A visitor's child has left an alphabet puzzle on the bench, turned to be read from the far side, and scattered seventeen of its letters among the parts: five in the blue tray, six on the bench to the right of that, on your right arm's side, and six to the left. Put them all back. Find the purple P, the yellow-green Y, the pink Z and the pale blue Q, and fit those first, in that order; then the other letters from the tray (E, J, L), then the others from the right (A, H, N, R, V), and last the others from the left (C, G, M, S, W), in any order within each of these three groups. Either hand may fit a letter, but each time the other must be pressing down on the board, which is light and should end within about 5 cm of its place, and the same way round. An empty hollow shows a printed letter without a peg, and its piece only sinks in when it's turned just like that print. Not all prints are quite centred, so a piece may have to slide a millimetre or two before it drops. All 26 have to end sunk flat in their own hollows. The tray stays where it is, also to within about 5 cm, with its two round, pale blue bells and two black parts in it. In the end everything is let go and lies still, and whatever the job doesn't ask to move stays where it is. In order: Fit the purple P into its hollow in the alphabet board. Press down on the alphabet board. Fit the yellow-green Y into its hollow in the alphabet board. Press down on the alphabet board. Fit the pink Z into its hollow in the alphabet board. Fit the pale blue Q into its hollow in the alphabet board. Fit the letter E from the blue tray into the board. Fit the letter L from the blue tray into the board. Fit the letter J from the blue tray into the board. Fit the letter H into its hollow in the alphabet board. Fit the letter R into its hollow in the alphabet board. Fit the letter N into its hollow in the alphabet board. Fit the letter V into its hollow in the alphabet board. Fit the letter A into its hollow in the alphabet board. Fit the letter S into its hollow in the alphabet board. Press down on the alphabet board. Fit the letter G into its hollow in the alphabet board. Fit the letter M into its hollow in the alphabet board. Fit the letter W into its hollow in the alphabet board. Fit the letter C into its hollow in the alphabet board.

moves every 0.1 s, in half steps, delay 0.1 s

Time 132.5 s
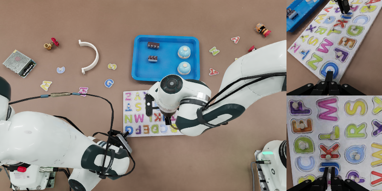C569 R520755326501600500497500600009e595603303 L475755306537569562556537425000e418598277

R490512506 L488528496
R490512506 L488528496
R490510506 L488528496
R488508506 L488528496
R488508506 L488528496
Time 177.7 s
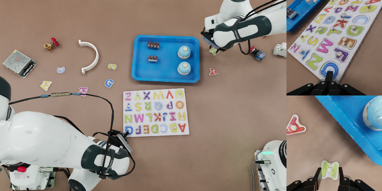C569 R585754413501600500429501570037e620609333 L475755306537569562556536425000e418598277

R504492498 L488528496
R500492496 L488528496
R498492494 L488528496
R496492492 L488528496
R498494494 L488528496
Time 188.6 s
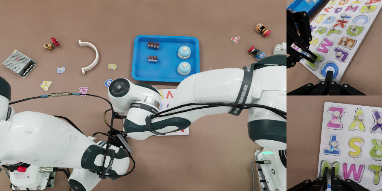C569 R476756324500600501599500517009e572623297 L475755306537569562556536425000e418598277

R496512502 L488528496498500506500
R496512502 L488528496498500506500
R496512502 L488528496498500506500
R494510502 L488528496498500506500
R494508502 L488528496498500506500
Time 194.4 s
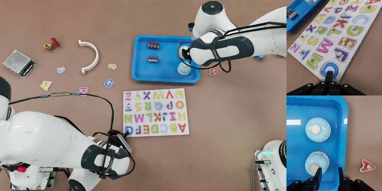C569 R559741392502600501600498500036e607600313 L475755306537569562556536425000e418598277

R588484527498498504500 L488528496498500506500
R588484527498500504500 L488528496498500506500
R586486529 L488528496498500506500
R585486531 L488528496498500506500
R585486533498498504500 L488528496498500506500
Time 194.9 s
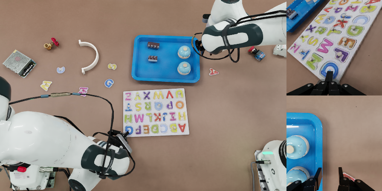C569 R575740402502600501600498497036e611600316 L475755306537569562556536425000e418598277

R581488535498500504500 L488528496498500506500
R581490537 L488528496498500506500
R579492539496500502500 L488528496498500506500
R579496541 L488528496498500506500
R579500543 L488528496498500506500
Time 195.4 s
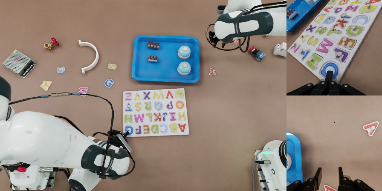C569 R589739411501600503600499494036e615601319 L475755306537569562556536425000e418598277

R579502543494498502500 L488528496498500506500
R579504543494500502500 L488528496498500506500
R579508543494500502500 L488528496498500506500
R577512541494500502500 L488528496498500506500
R575514541494498502500 L488528496498500506500
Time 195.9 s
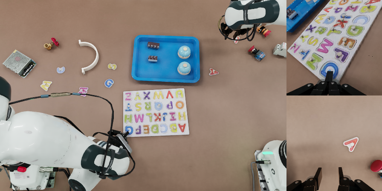C569 R605740423501600503600499491036e617605326 L475755306537569562556536425000e418598277

R569526537494498502500 L488528496498500506500
R558534529494498502500 L488528496498500506500
R546538521494498502500 L488528496498500506500
R532532511494496502500 L488528496498500506500
R518530504494496502500 L488528496498500506500
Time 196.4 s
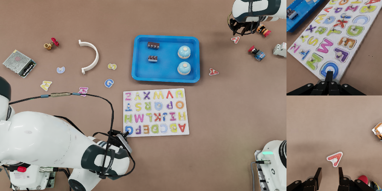C569 R615746430502600502599498490036e618609332 L475755306537569562556536425000e418598277

R508528500494496502500 L488528496498500506500
R504526494496496504500 L488528496498500506500
R502522492496496504500 L488528496498500506500
R504518492496496504500 L488528496498500506500
R504514494498496504500 L488528496498500506500
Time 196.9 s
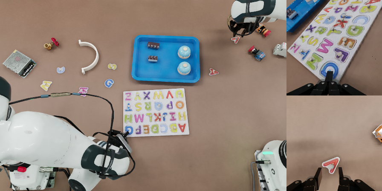C569 R616750431503600500599498490036e617613335 L475755306537569562556536425000e418598277

R502516494498496506500 L488528496498500506500
R500516492498496506500 L488528496498500506500
R500514492498496504500 L488528496498500506500
R500510492 L488528496498500506500
R500504492 L488528496498500506500
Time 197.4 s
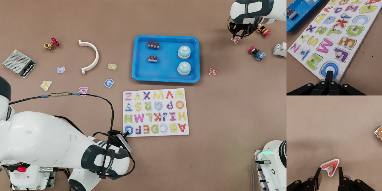C569 R617753431502600500599498489036e617614337 L475755306537569562556536425000e418598277

R500500492500496504500 L488528496498500506500
R500498492500496504500 L488528496498500506500
R500498492500496504500 L488528496498500506500
R500498490 L488528496498500506500
R502496490 L488528496498500506500
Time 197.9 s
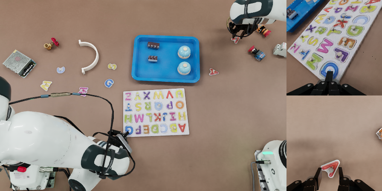C569 R616754431502600500600498491036e617615337 L475755306537569562556536425000e418598277

R502496490 L488528496498500506500
R500494490 L488528496498500506500
R498494490 L488528496498500506500
R498492492 L488528496498500506500
R498492494 L488528496498500506500
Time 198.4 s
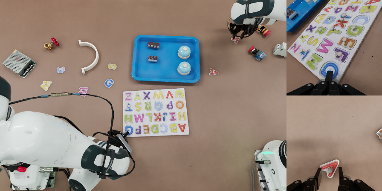C569 R617754430501600500600499491036e618614337 L475755306537569562556536425000e418598277

R500494496 L488528496498500506500
L488528496498500506500
L488528496498500506500
L488528496498500506500
L488528496498500506500
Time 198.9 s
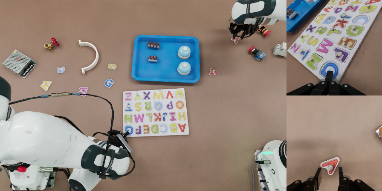C569 R617753429500600500600500491036e618614337 L475755306537569562556536425000e418598277

L488528496498500506500
L488528496498500506500
L488528496498500506500
L488528496498500506500
L488528496498500506500
L488528496498500506500
R500512502 L488528496498500506500
R500524500 L488528496498500506500
R500528500 L488528496498500506500
R500532502 L488528496498500506500
R500526504 L488528496498500506500
R500518504 L488528496498500506500
R500512506 L488528496498500506500
R498508506 L488528496498500506500
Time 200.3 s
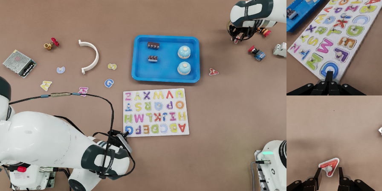C569 R617756429501600500600499491036e617615338 L475755307537569562556536425000e418598277

R498508506 L488528496498500506500
R498508506 L488528496498500506500
R498508506 L488528496498500506500
R500508506 L488528496498500506500
R500506506 L488528496498500506500
R500502506 L488528496498500506500
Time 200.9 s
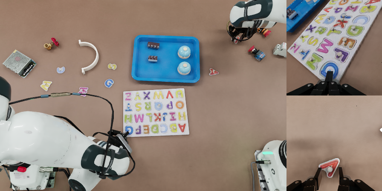C569 R617757429501600500600499491036e617615338 L475755307537569562556536425000e418598277

R500500506 L488528496498500506500
R500498504 L488528496498500506500
R500498502500500502464 L488528496498500506500
R500498498498500502464 L488528496498500506500
R500500498498500500465 L488528496498500506500
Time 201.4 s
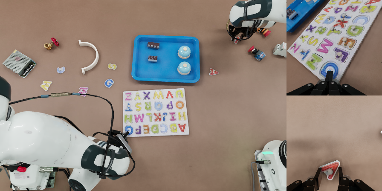C569 R617757430500600500600500491019e617616339 L475755307537569562556536425000e418598277

R500498496498500500481 L488528496498500506500
R498472494498496500492 L488528496498500506500
R496446492498492500492 L488528496498500506500
R478414474498482500492 L488528496498500506500
R459386455498476498492 L488528496498500506500
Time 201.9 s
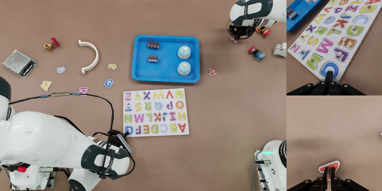C569 R615755431499600501600501494009e618614337 L475755307537569562556536425000e418598277

R445394433498474498492 L488528496498500506500
R437414415498474496492 L488528496498500506500
R442442405498476494492 L488528496498500506500
R444466401498476494492 L488528496498500506500
R446478403498476494492 L488528496498500506500
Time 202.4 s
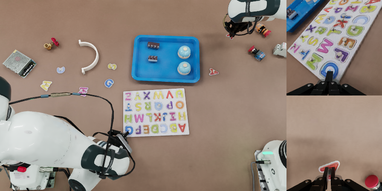C569 R601741421498600499599502510009e617605327 L475755307537569562556536425000e418598277

R446484409500478494492 L488528496498500506500
R447484415502478494492 L488528496498500506500
R445484417504478494492 L488528496498500506500
R445486419504478494492 L488528496498500506500
R443486419506480496492 L488528496498500506500
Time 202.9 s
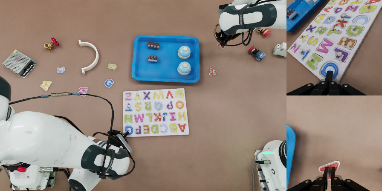C569 R587741408498600498597502524009e616601320 L475755307537569562556536425000e418598277

R443486419506480496492 L488528496498500506500
R445486421506480496492 L488528496498500506500
R445484421506482496492 L488528496498500506500
R445484421506482496492 L488528496498500506500
R447484423506482494492 L488528496498500506500
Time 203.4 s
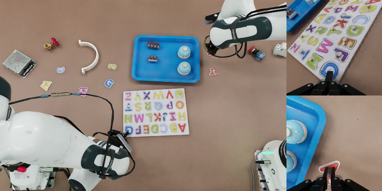C569 R575741397498600498593503537009e614599316 L475755307537569562556536425000e418598277

R445486423506482494492 L488528496498500506500
R443486423506482496492 L488528496498500506500
R445486425506484496492 L488528496498500506500
R445486425506484496492 L488528496498500506500
R445486425506484496492 L488528496498500506500
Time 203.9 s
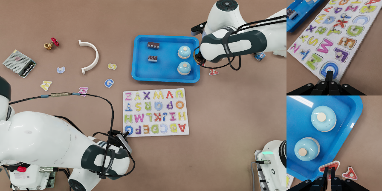C569 R562741385499600497587503549009e612598311 L475755307537569562556536425000e418598277

R447486427506484496492 L488528496498500506500
R445488427508482496492 L488528496498500506500
R445488427508482496492 L488528496498500506500
R447488429508484498492 L488528496498500506500
R447488429506484498492 L488528496498500506500
